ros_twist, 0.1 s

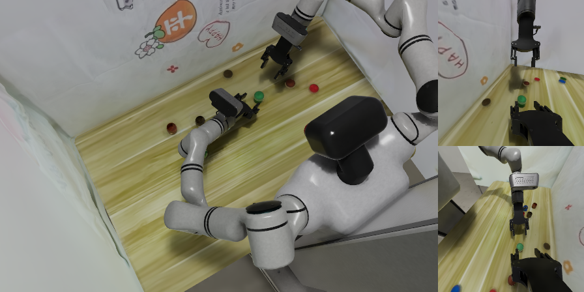R 388 -125 167, -11 49 -86, 98 21 0, 51. L 364 -31 79, 21 -81 -54, -97 -26 0, 50. Camera 1 344 1247, 24 -17 -96, -57 -82 0

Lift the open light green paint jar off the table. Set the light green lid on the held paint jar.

finished: true
